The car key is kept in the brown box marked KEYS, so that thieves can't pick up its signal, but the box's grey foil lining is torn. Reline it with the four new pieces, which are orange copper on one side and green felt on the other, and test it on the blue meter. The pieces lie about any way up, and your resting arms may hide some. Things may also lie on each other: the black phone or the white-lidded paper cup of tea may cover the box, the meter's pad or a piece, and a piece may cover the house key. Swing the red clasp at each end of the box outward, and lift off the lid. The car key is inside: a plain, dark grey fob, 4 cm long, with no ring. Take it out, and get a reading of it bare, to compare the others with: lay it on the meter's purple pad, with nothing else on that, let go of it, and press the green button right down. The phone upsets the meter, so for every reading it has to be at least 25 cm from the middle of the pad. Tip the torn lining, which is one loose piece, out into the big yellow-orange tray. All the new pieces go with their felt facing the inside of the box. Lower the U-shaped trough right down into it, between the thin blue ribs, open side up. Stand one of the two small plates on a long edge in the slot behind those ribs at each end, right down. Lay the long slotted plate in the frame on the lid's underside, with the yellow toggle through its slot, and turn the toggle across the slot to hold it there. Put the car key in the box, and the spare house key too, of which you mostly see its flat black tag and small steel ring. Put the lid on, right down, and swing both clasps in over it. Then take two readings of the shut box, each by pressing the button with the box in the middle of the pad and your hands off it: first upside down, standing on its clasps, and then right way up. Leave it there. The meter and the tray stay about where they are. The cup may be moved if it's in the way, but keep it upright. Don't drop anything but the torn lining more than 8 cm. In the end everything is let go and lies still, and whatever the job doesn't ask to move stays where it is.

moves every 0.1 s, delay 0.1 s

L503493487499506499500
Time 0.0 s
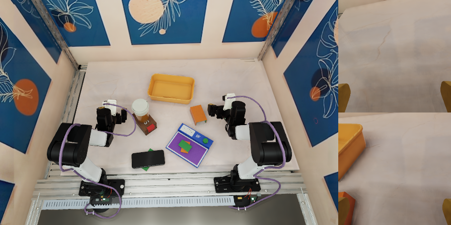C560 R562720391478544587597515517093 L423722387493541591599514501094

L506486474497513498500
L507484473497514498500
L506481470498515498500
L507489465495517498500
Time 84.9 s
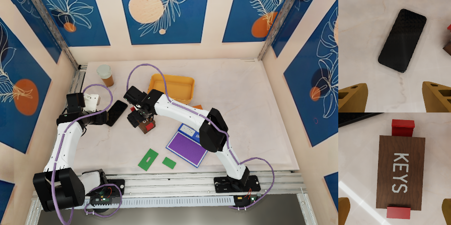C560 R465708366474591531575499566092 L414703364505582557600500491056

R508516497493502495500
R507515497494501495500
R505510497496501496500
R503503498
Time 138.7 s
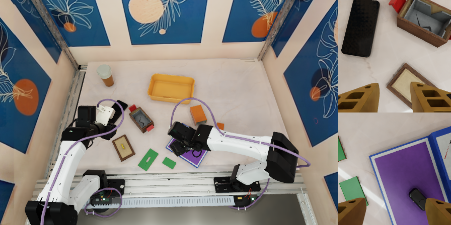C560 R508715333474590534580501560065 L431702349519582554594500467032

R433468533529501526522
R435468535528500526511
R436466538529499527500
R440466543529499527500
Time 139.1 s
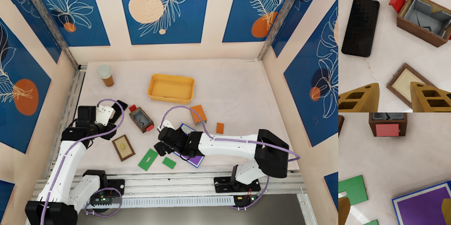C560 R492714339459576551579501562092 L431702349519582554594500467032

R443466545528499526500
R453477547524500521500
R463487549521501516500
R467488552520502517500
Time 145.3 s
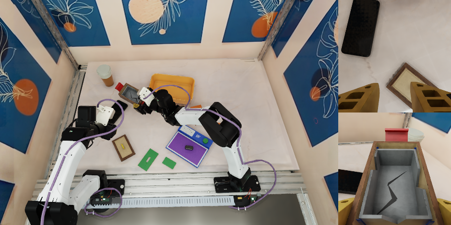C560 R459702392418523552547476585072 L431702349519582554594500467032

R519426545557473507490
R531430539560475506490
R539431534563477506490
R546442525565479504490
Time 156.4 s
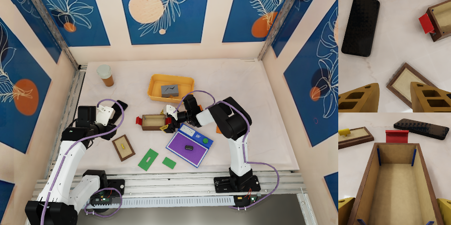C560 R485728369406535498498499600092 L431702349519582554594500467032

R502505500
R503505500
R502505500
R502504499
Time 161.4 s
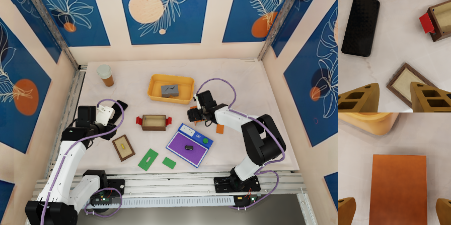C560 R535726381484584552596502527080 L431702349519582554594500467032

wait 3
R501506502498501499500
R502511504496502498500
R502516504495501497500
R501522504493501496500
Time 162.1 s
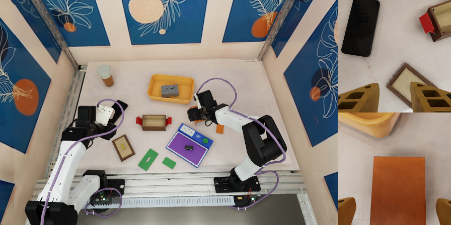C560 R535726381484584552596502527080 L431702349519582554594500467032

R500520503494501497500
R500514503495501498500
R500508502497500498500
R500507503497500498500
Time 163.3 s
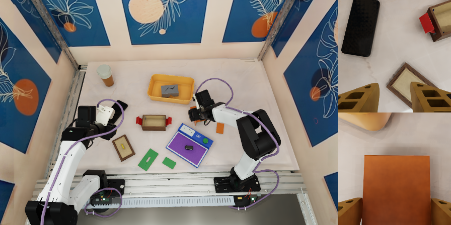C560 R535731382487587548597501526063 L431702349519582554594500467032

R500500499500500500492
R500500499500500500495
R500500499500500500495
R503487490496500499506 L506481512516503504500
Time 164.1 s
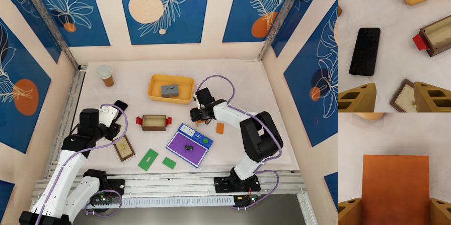C560 R536726377487590541597503524061 L437695351523567571590514458043

R470452454484503531500 L543452519547521509514
R469456456483502530500 L545450515549521508522
R467457458482502530500 L545445511551521507516
R465456464482502530500 L544439505554521505518
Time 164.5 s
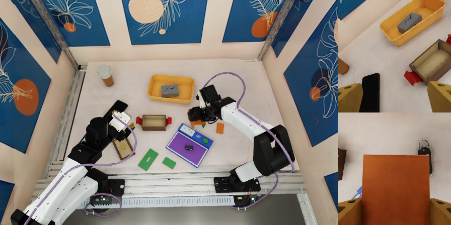C560 R530713367466589530594530517061 L452689354539539583574540446071

R464455469482501531500 L545433500556522504511
R463453474482500530500 L544432494557522503505
R463452477482499530500 L544433488557523502500
R464452481481499530500 L543464493542522505500
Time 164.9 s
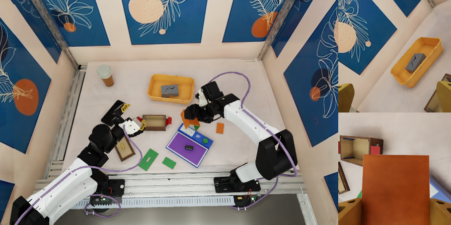C560 R520702360444581517583556505061 L467677354560502580556570456085

R465455483480498529500 L540489499529519507500
R466459485478497528500 L536501507517514506500
R465462488476497526500 L532504513508510505500
R465465492475496525500 L521490507508507500500
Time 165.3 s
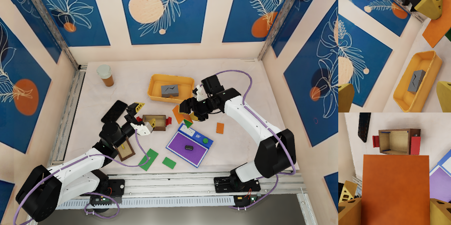C560 R513692359428570507569572495061 L478684358570502571542580457085

R465465495474495525500 L513474503510505496500
R464466500474493525500 L508467499512504494500
R464466503474492525500 L507470499510503495500
R464468508474492524500 L506473499509503495500
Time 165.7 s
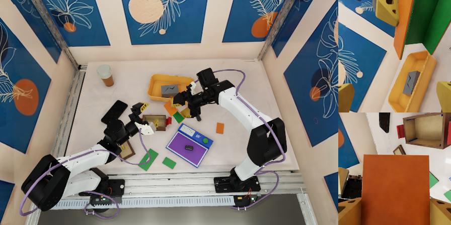C560 R503686362417555492555580478061 L480686359572504569538581456085

R464470511475492523500 L506475499508502496500
R467481514481493518500 L505479499507502496500
R471491516487494514500 L503487499505501497500
R480491508493494511500 L501494500
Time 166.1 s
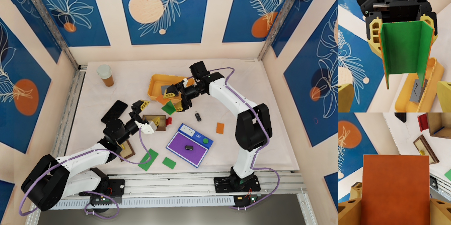C560 R494684369411540481545580460061 L482680359573497568540582460085

R486488500497494509500
R490484493499494509500 L501502500
R491483491499494509500 L500503500
R492486490499494508500 L500503500
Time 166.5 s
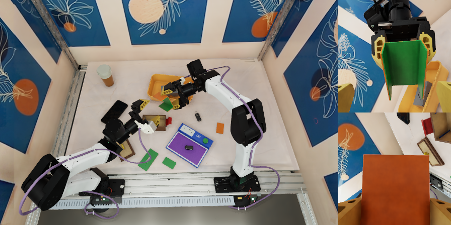C560 R492684373410538479543579457061 L482679359574494567541583462085

R492487490499495508500 L499503501
R493488492499495507500 L499503501
R495491495500497506500 L499503501
R498493497500498504500 L499502501
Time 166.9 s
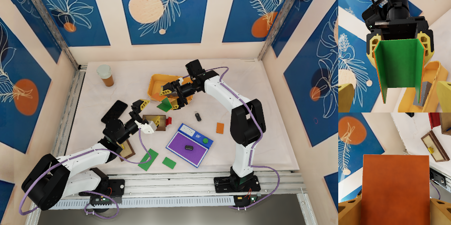C560 R490682371409534476541581458061 L482679359574494567541583462085

R499496499 L499502501
hold
hold
hold
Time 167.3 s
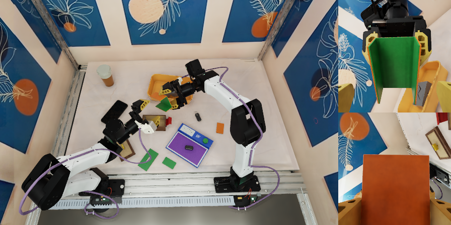C560 R490681370408531475539582458061 L482679359574494567541583462085

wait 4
L506501505498500501500
L510500509
L513499511498500502500
L511497508
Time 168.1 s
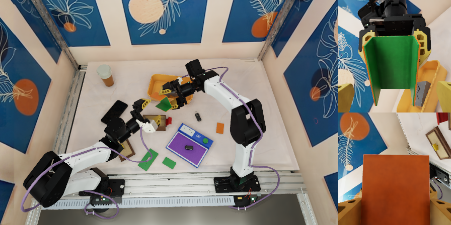C560 R490681370408531475539582458061 L484680361574496567540582460085

L510498506
L508500506498500502500
L508501507497500502500
L508500507
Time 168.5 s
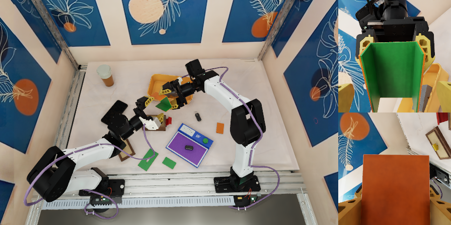C560 R490681370408531475539582458061 L487678363575496566540583460085

L508502507
L508505506497500502500
L506504504
L504502502
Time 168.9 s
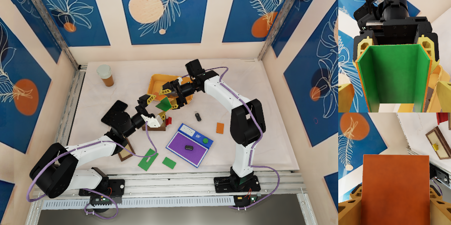C560 R490681370408531475539582458061 L488679365575497566539583459085

L503501501
L503502501
L502502501498500501495
L502503501498500501495
L502503501498500501492
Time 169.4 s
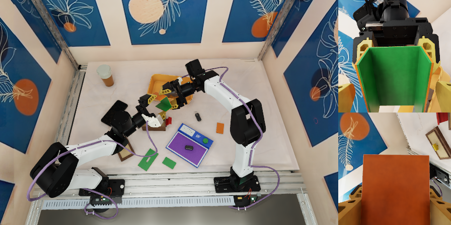C560 R490681370408531475539582458061 L489678365575498566539582459081

L501503500499500501492
L501502500499500501492
L500501500500500500492
L500500500500500500492
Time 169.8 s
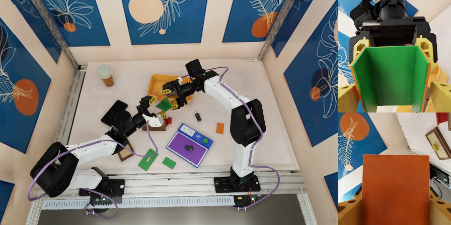C560 R490681370408531475539582458061 L489679365575499566538582458070

L500499500500500500492
L500499500500500500492
L500500499500500500492
L500500499500501500492
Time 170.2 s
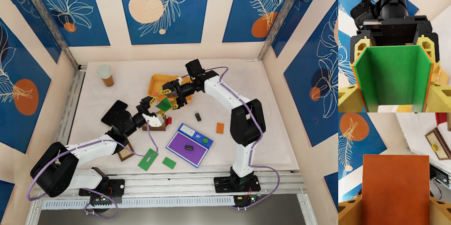C560 R490681371408531475539582458061 L489679366574499567538582458061

L501500499500501500495
L500500499500501500495
L500500499500500500506
hold
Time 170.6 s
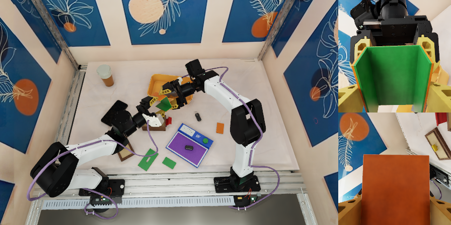C560 R490681371408531475539582458061 L489679366574499567538582458061

hold
hold
R500500499500500500514
R500500499500500500514
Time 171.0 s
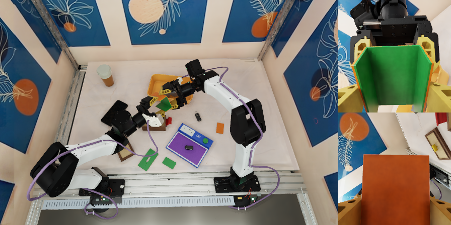C560 R490681371408531475539582458063 L489679366574500567538582458061

R500500499500500500509
L499497500
L499497500
L499497500
R520495491499496499500 L499497500
R539492482498493498500 L499497500
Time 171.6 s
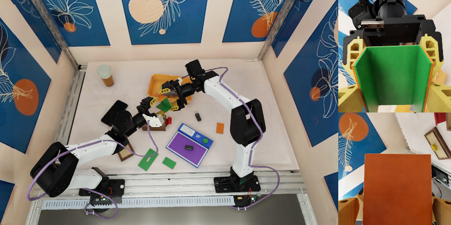C560 R490682370409532474540582458073 L489680365575501567538582457061

R553498498511493491500 L499497500
R560507519525495487500 L499497500
R563520519533496476500 L488535493485497515500
R565533510534496467500 L475573486468494530500
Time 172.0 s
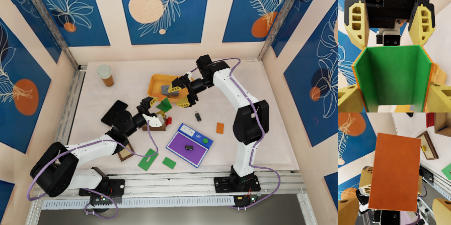C560 R506677373412544480547586479073 L489681365575503567536582456061

R564533504535497464500 L469577484460491539500
R564522504538498465500 L467569485457489542500
R565517507540499467500 L470550489462490541500
R564517513540499467500 L472539487465491538500
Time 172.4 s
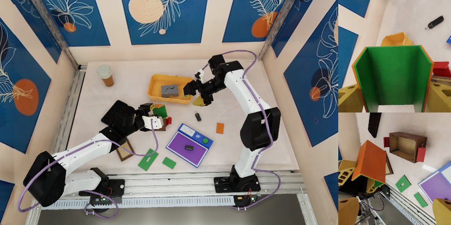C560 R520684371428570496569572503073 L483693363563542565518573434061

R563519518540499467500 L473540486465492538500
R562518521541499467500 L473543484463492538500
R562515521541500467500 L474541484463492537500
R562510522542500467500 L475535484464491536500
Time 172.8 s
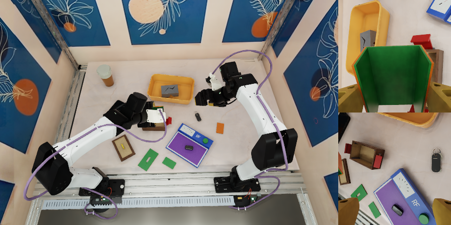C560 R537689370450583523585545527073 L480698364541575552503556417061

R558511517538500469500 L478531484466491534500
R554514512534500472500 L478527484467492532500
R544525503520501479500 L482524488471492528500
R535532497508503485500 L486522493474493525500
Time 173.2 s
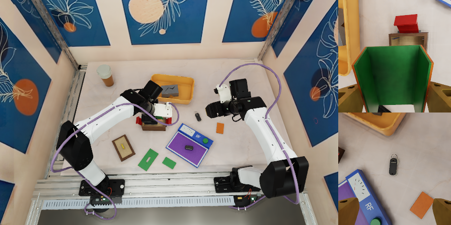C560 R552695367469582548592513538073 L480703367516594531497532405061

R524521503504503490500 L492527497479494520500
R516510508503503492500 L496532501483496517500
R512498513505502494500 L491534494486497514500
R511496513505502495500 L488532489489497511500
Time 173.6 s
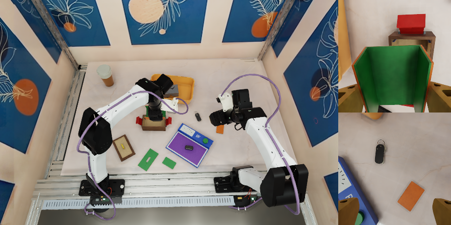C560 R556703363475583549592506538073 L484709372504598520497520402061

R510496512505502495500 L486522486491497509500
R510497511504502495500 L486517486492498508500
R509497510503502496500 L486516485492498508500
R506498507502502498500 L486516485492498508500
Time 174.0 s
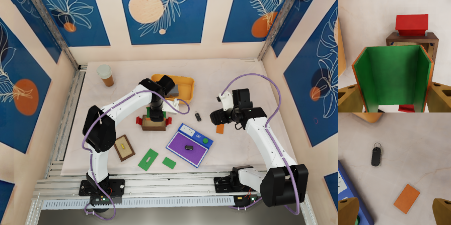C560 R557702365477583551593503537073 L484712372502598518498518402061

R503499505 L486516485492498508500
R501499503 L486516485492498508500
R500500502 L488514487493498507500
L489511489494499506500
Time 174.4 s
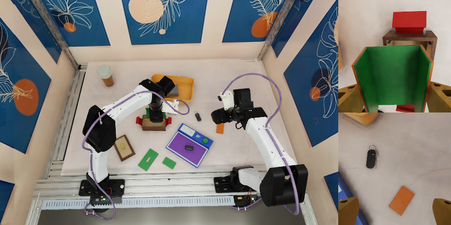C560 R559702366479582553593501536074 L483713371500599516498516401061

L492508491495500505500
L495504494497500503500
R499498501 L498501497
R499498501
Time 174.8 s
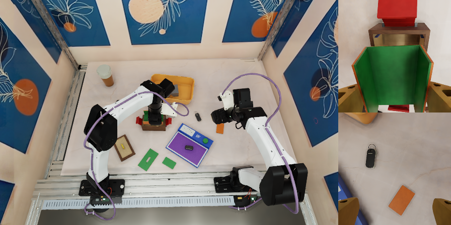C560 R559703366479582553593501536074 L480716369495599511499511401061

hold
hold
hold
hold
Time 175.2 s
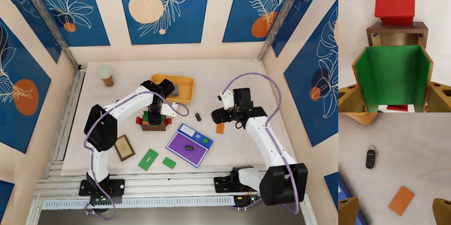C560 R559702366479582553593501536074 L480716369495599511498511401061

hold
L501502501500500500500
L500505501499500501500
L500508502
L500508502498500501500
L500507502
L501506503499500501500
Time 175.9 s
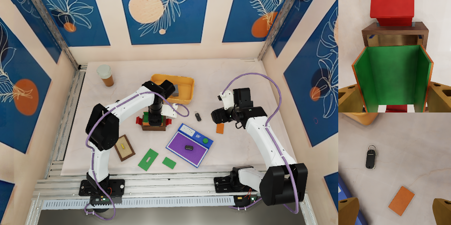C560 R559702367479582553593501536074 L480719368493599509498509400061

L501503503
L501501503
L501498503
L502497503
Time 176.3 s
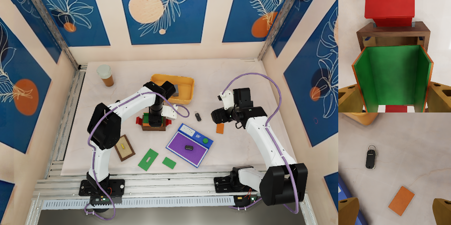C560 R559702367479582553593501536074 L480720368491599508498508400061

L502497503
L502497503
L501497502
L501498502
hold
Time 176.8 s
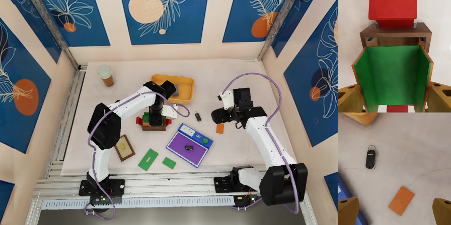C560 R559702367479582553593501536074 L480720369492599508498508400061

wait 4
L499501497
L499502494499501501500
L499502493
L499502492
L499502492
L499503492
L498505493498501501500
L498507493497501502500
L500506493498501501500
L502506493498502501500
L503506494
L503505494
L502506495
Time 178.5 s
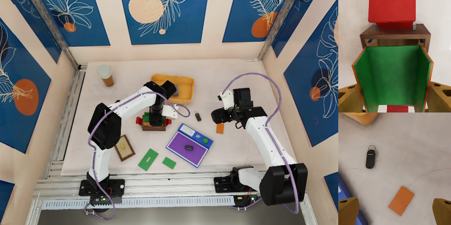C560 R559702367479582553593501536074 L481720369492599508498508400061

L502505495
L501507496498501502500
L501509497
L501510497498501502500
L501509498498501502500
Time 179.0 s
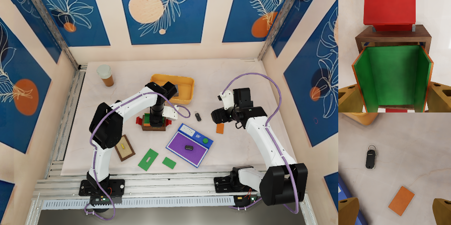C560 R559702367479582553593501536074 L481722368490599506497506400061

L501505498
L501504498
L501501498
L501501498
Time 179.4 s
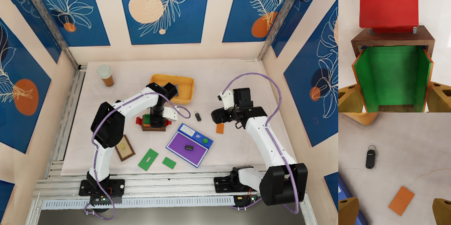C560 R559702367479582553593501536074 L481723368489599506497505400061

L501501498
L501501498
L501501498
L501501498
L501501498
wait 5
L499502500498500499500
L499503500497500497500
L499504500496500496500
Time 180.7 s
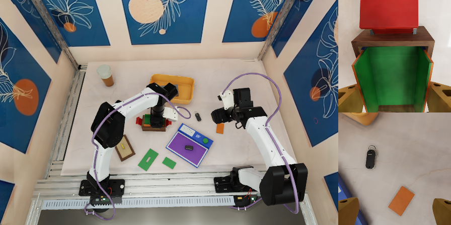C560 R559702367479582553593501536074 L481723368489599506497505400061

L499505501495500495500
L500505500494500494500
L499506501494499494500
L499505501495499495500
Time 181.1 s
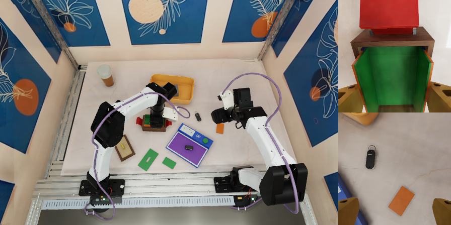C560 R559702367479582553593501536074 L481724368492600502495502400061

L499504501497499496500
L499503502498499497500
L499503502498499497500
L499503502498499497514
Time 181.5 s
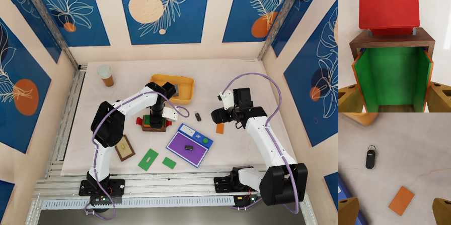C560 R559702367479582553593501536074 L481724367493600501495501400061

L499503502498499497513
L499502502499499498507
L499502502
L500502501
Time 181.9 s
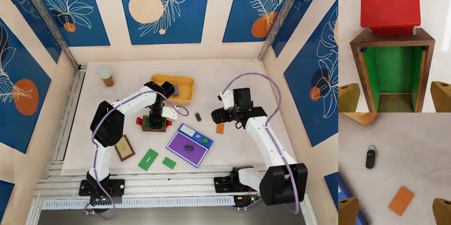C560 R559702367479582553593501536074 L481725368495600499496499400073

L500502501
L500502501
L500501502
L500491502
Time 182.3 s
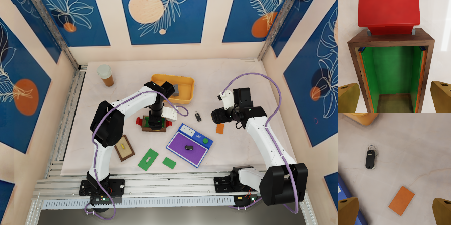C560 R559702367479582553593501536074 L481725367495600499496499400073

L500482502
L501474501
L500466501
L498472499
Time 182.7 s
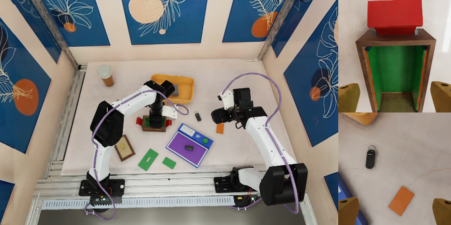C560 R559702367479582553593501536074 L482722369496600500496500400073

L496480495
L495487494
L496488495
L497488497
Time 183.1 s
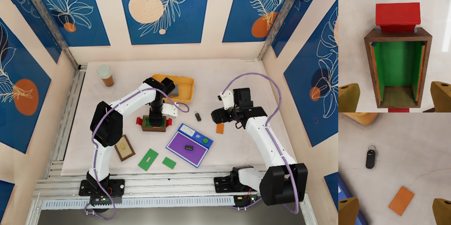C560 R559702367479582553593501536074 L482719369496600500496500400073

L498488497
L498489498
L498492498
L499494499
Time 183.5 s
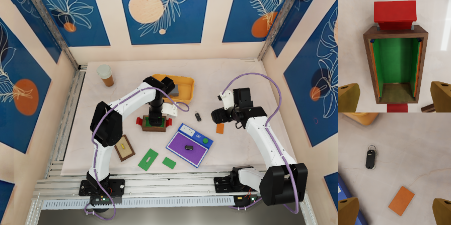C560 R559702367479582553593501536074 L481718368495600499496499400073

L500495500
L501496501
L501497501
L500497501
